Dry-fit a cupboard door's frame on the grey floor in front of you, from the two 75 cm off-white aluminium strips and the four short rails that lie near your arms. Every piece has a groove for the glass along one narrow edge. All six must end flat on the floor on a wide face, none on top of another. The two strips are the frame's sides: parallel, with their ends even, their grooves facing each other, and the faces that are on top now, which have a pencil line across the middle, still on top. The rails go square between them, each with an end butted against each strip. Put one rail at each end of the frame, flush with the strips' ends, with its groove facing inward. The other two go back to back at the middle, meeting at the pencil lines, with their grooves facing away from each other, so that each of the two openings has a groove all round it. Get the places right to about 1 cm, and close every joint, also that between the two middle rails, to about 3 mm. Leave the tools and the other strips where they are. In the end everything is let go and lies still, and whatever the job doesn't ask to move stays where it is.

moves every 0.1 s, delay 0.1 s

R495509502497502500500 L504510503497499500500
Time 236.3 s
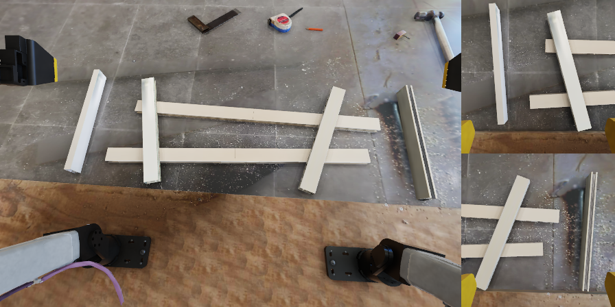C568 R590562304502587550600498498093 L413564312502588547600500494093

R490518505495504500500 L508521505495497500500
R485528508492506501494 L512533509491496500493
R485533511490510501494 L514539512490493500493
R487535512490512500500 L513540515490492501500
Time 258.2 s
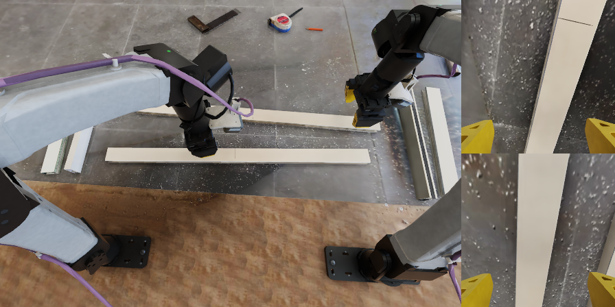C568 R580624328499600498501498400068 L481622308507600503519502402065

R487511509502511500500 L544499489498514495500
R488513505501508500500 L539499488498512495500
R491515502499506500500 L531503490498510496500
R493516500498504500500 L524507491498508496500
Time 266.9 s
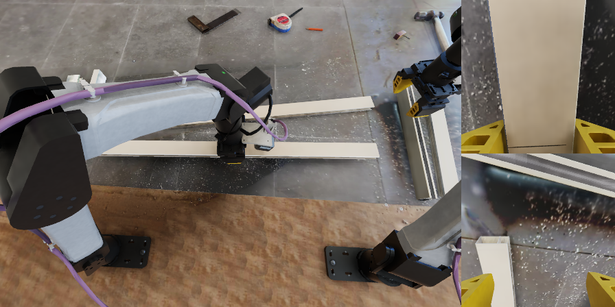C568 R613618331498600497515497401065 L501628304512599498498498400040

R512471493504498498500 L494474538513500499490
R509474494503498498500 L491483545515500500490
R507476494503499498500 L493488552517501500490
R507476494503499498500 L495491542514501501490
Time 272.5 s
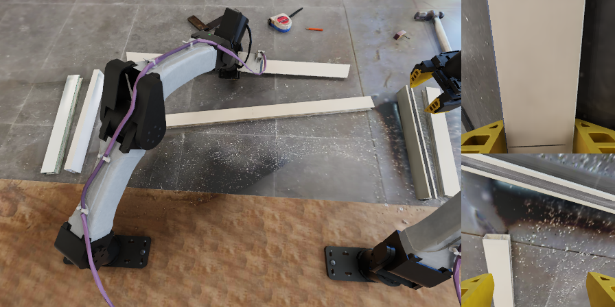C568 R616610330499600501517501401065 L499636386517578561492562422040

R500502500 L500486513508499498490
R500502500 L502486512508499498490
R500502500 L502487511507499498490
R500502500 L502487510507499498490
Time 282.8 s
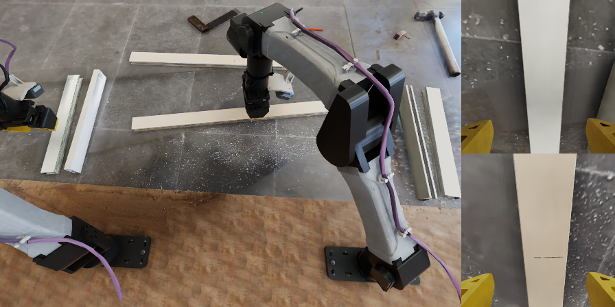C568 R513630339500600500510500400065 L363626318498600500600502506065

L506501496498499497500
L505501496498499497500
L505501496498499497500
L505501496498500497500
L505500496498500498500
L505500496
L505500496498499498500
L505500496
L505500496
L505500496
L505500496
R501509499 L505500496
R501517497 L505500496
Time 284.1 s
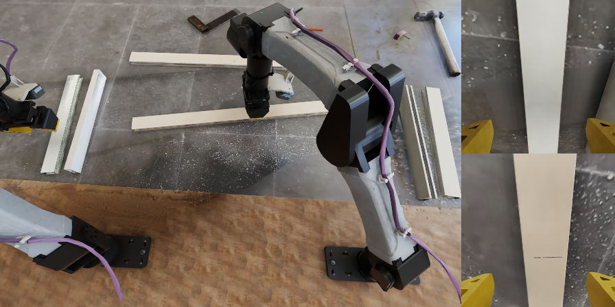C568 R513630339500600500510500400065 L363626318498600500600502507065

R501525495 L504500497
R501524495 L503500498
R498516499 L503500499
R498511501503500502500 L502500499
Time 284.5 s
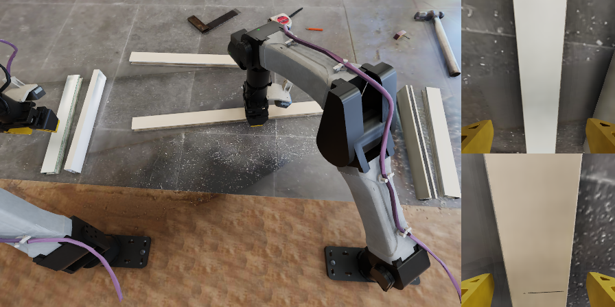C568 R514640337502600498509497400065 L364626317499600499600501508065

R498508501503500502500 L502500499
R499510499 L502500500
R499510498 L502500500
R500509497 L502500499
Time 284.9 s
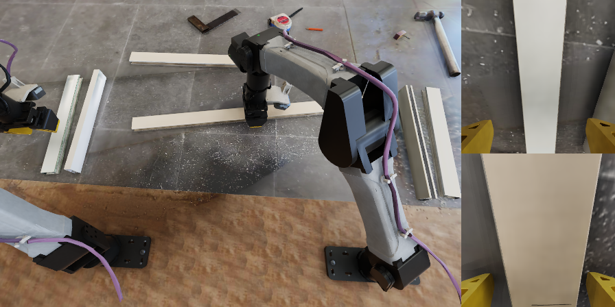C568 R513641338500600500509500400065 L364626317499600499600501508065

R500509496499499499460 L502500500
R501509496499499499460 L502500500
R500500500500500500500 L502500500
R500500500500500500508 L502500500
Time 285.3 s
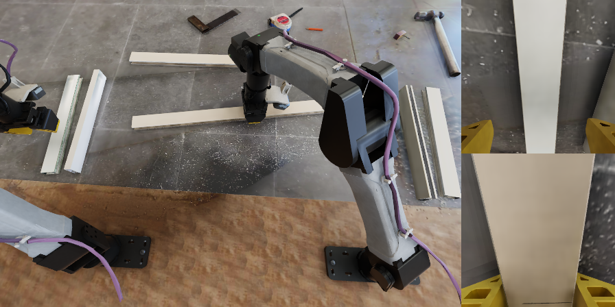C568 R513641339499600501509501400040 L364626317499600499600501508065

R500500500500500500507 L502500500
R500500500500500500506
hold
hold
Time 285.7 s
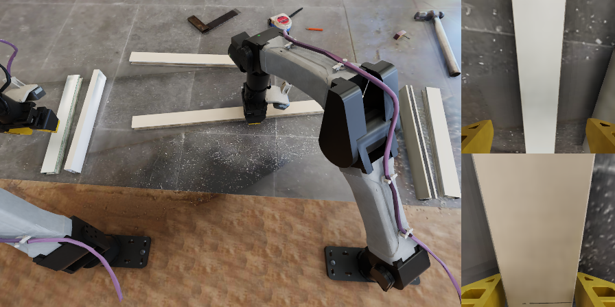C568 R513641339499600501509501400046 L364626317499600498600501508065

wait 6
R500500500499500499474
R500500500499500499474
R501500499499500498481
R502500497498500498481
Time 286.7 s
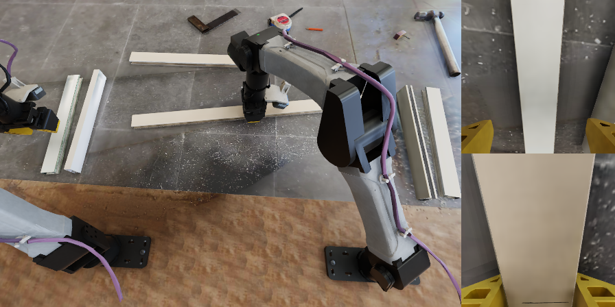C568 R512641340499600501509501400040 L364626317500600498600500508065

R505493491498500498481
R509487485
R517477472
R524467460
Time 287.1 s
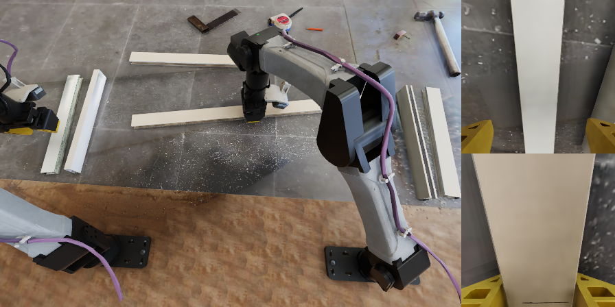C568 R513641339499600501509501400040 L364626317500600498600500508065

R519461468500492499490
R510458484503485500490
R499460499505477501490
R497463501504472501490
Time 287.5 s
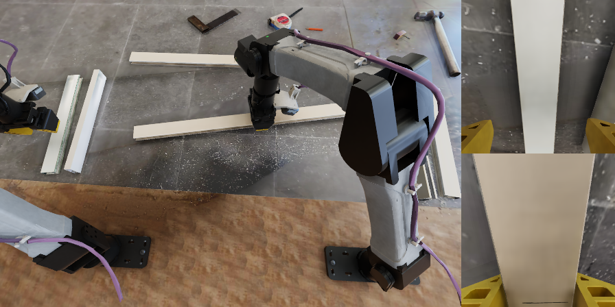C568 R517636330500600497516497401040 L364626317500600498600500508065

R495461503503469500490
R494464503503468500490
R495471500501468498490
R498482495498468496490
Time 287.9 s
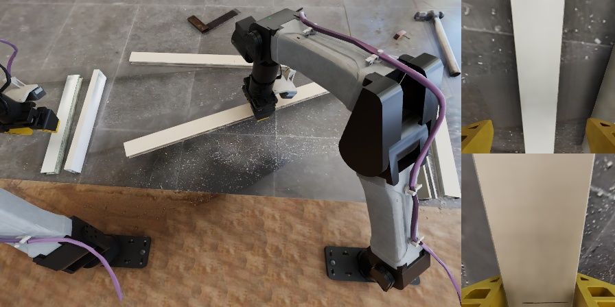C568 R514627334496600503538504408040 L364626317500600498600500508065

R499490493497467495490
R501491491497467495490
R501491490498467496490
R501490490499467496490
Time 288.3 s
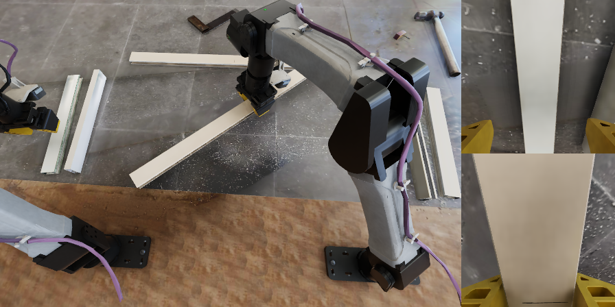C568 R512625335497600501565503424040 L364626317500600498600500508065

R500491491499467497490
R500492492499467497490
R500493492500467497490
R500493492500467497490
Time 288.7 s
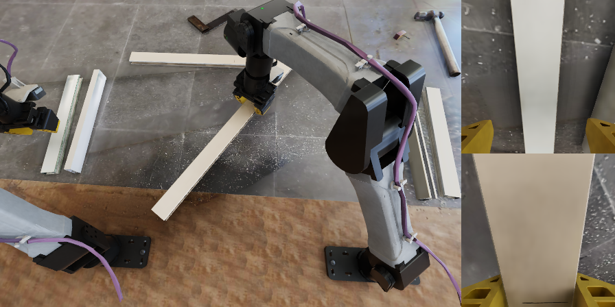C568 R511625334497600500582502443040 L364626317500600498600500508065

R500493491500467497490
R500493492500467497490
R501493492500467497490
R501493492500467497490
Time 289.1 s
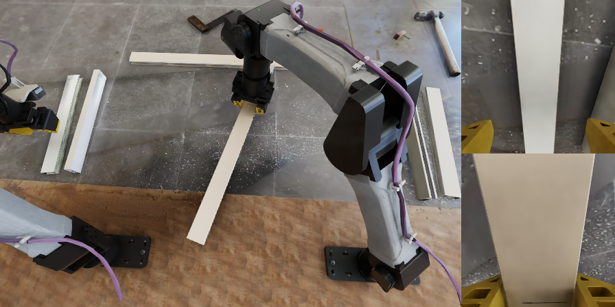C568 R510625333497600500595502468040 L364626317500600498600500508065

R501493493500468498490
R500493493500467498490
R500493493500467498490
R499493493500467498490
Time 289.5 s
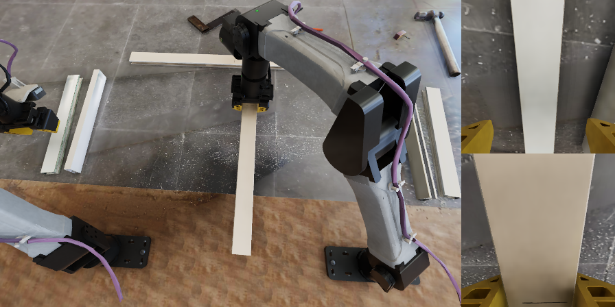C568 R509625333497600499600502496040 L364626317500600498600500508065

R499493492500467498490
R499493493501467498490
R499493493501467498490
R499493494501467498490
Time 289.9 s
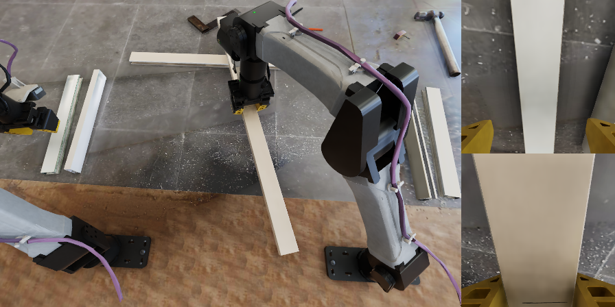C568 R508625332498600499596503528040 L364626317500600498600500508065

R499493494501467498490
R499492494501467498490
R499492493501467498490
R499493492501467498490
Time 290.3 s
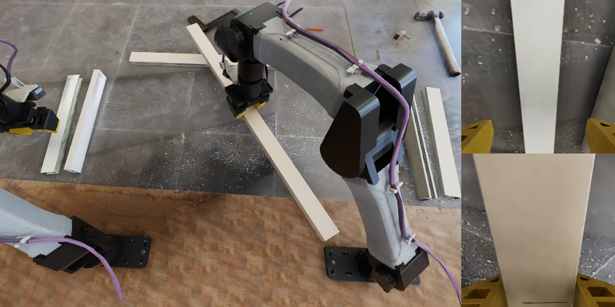C568 R507625331498600499586503551040 L364626317500600498600500508065

R497493486501467498490
R496493481501468498490
R493492471501468498490
R488484468503468501490
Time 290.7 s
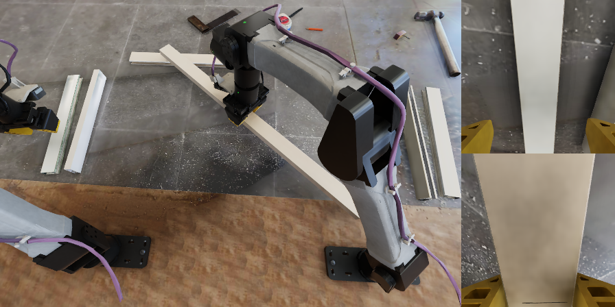C568 R506628326501600494569503573040 L364626317500600498600500508065

R484474465506469504490
R481467465508471506490
R483467472509476506490
R484472471508479506490
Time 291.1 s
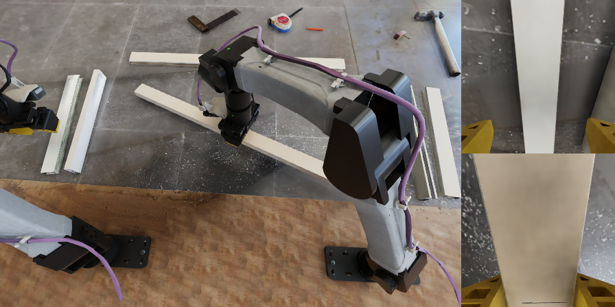C568 R501629312504600492543505590040 L364626317500600498600500508065

R486477469507480505490
R487479464506480504490
R489478476506485504490
R488479476506485505490
